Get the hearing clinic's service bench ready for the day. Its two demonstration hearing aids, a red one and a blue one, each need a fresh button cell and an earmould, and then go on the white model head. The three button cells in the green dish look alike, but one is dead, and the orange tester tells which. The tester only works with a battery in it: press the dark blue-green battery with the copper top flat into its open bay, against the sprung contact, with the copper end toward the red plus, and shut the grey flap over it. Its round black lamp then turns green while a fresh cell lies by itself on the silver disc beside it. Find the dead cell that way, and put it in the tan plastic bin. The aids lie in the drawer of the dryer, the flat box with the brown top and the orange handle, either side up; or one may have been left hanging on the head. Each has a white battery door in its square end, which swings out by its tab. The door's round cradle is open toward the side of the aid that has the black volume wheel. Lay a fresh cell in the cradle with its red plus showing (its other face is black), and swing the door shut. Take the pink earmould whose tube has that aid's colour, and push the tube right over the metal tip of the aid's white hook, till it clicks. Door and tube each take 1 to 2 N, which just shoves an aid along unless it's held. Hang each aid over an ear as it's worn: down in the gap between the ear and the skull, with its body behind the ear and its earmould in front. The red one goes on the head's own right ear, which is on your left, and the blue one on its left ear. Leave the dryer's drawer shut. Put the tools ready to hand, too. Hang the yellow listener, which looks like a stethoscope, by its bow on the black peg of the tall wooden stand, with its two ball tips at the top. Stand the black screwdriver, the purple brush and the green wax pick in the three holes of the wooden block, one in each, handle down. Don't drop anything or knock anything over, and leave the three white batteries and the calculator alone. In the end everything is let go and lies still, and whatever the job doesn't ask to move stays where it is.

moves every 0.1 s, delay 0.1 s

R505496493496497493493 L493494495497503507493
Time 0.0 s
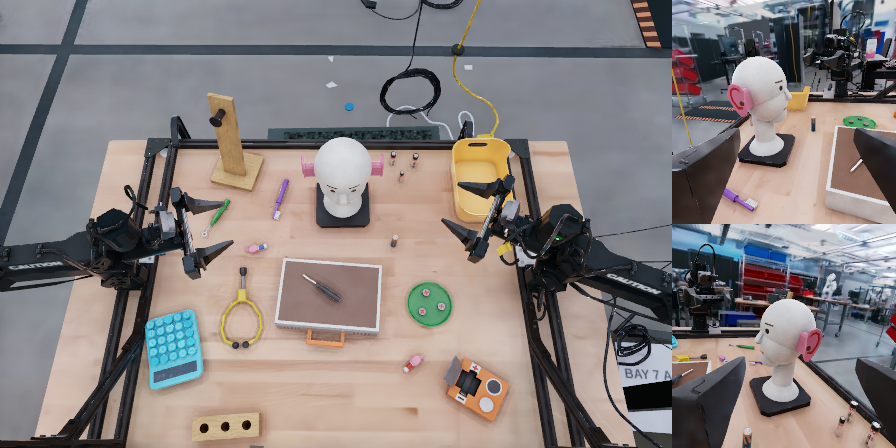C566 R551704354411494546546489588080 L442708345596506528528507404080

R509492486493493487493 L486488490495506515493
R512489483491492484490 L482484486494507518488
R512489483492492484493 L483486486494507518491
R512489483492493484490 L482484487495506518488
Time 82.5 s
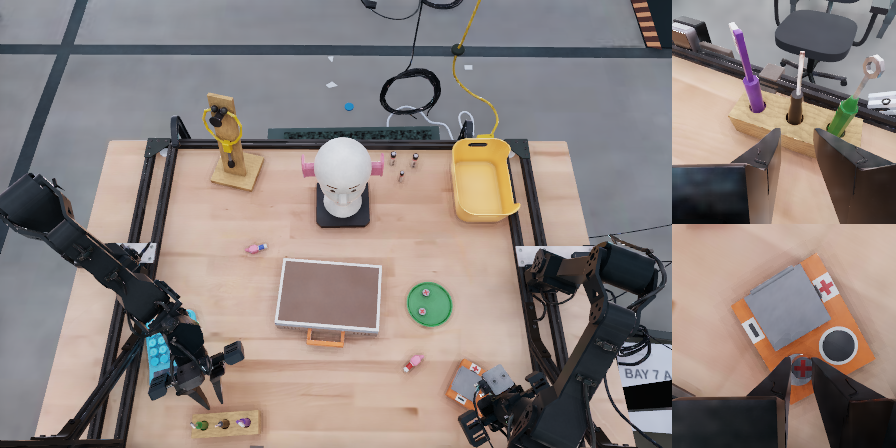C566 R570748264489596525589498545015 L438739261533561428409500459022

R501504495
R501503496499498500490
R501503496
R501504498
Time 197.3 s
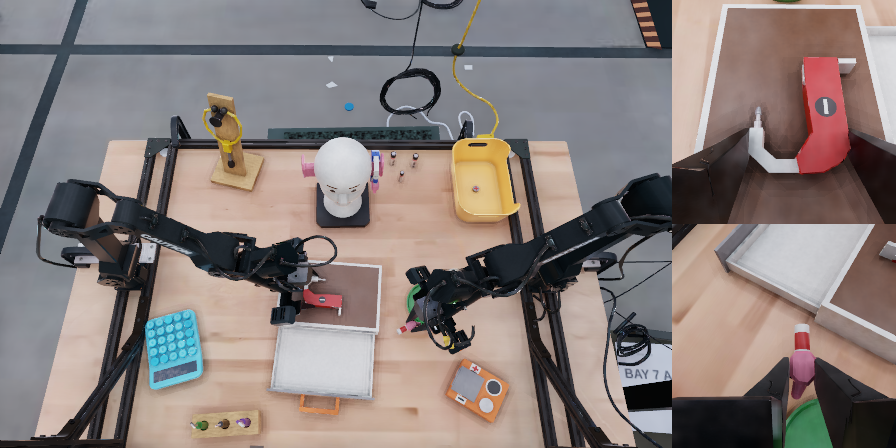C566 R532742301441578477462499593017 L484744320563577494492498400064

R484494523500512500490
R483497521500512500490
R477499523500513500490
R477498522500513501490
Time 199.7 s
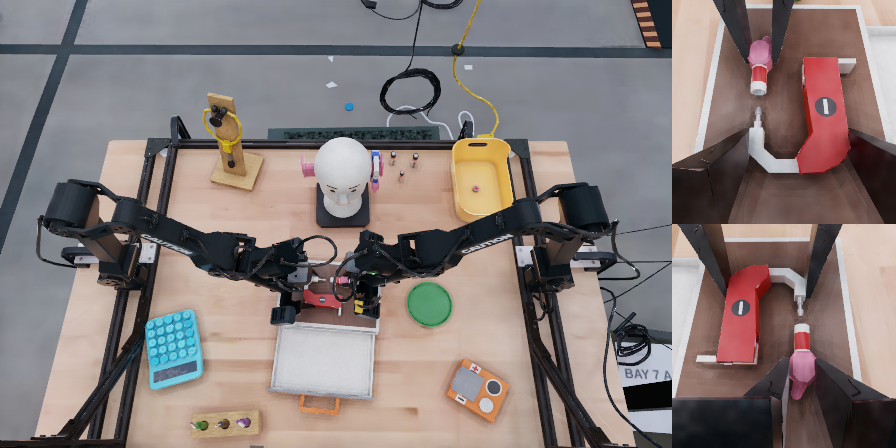C566 R499745325436577508511499599017 L484744320563577494492498400064

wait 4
R499501501
R498501500501500501490
R496501500
R496501500501499501490
R496501500
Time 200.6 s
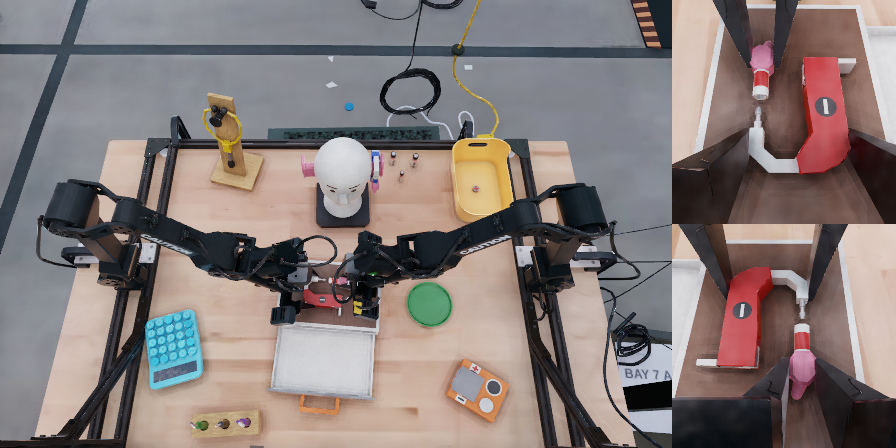C566 R498745324436576508511498599017 L484744320563577494492498400064

R496500500
R495500501
R495499501
R495499501
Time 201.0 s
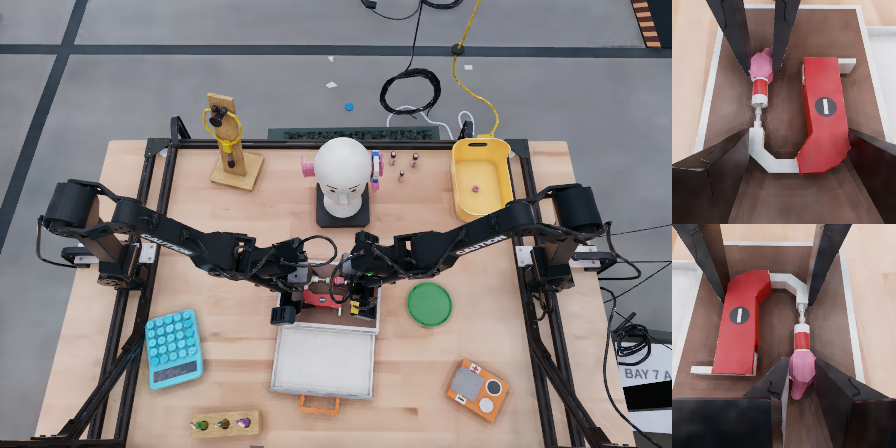C566 R496745325435576508510498599017 L484744320563577494492498400064

R495500500
R496499500
R496499500
R495499500
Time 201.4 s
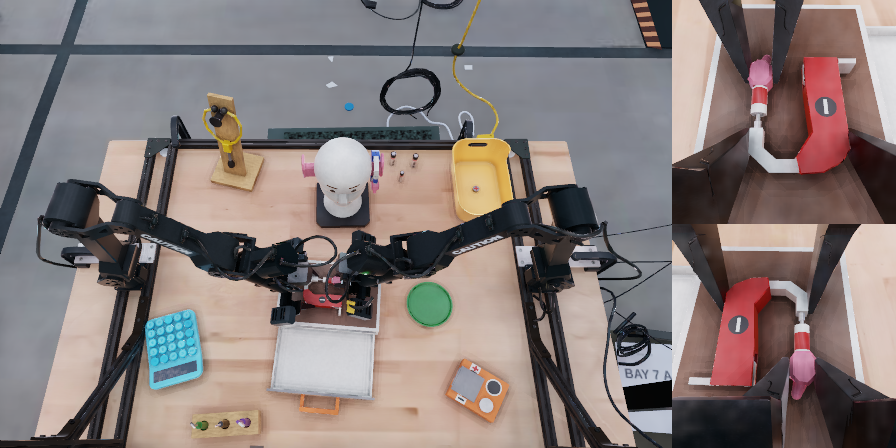C566 R494745325435576508510498599017 L484744320563577494492498400064

R495500501
R495500501
R495499501
R495499500
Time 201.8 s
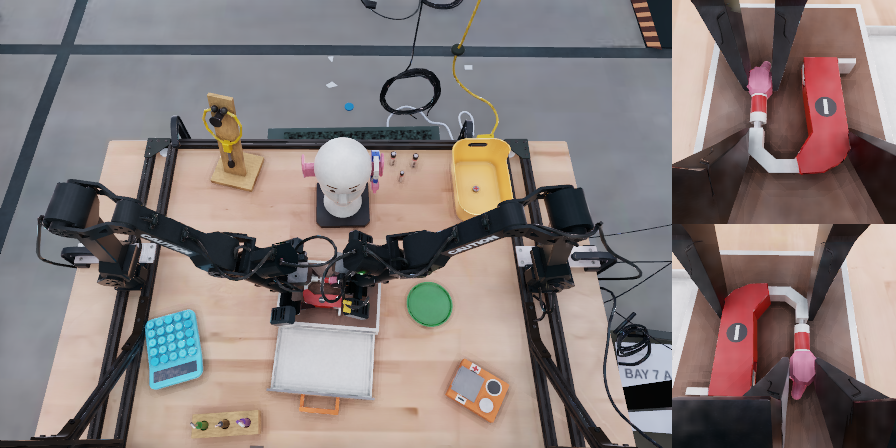C566 R492745325436576508510498599017 L484745320563578494492498400064

R495499500
R495499500
R495499500
R500500500
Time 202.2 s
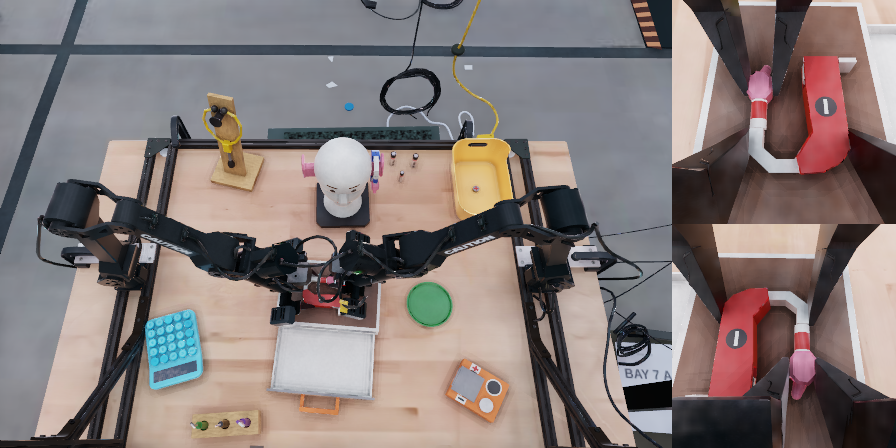C566 R491746325436577508510498599017 L484745320562578494492498400064

R500500500
hold
hold
hold
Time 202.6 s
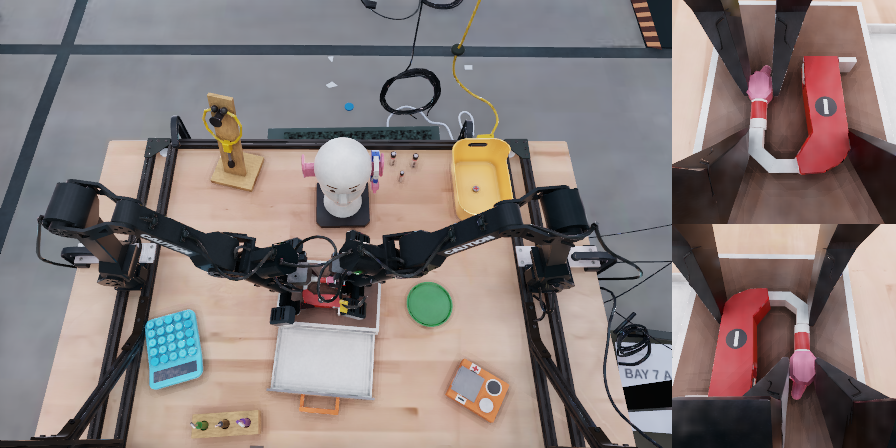C566 R491746325436576508510498599017 L484745320562578494492498400064

R499499500500500500515
R499499500500500500515
R498499500500500500513
hold
hold
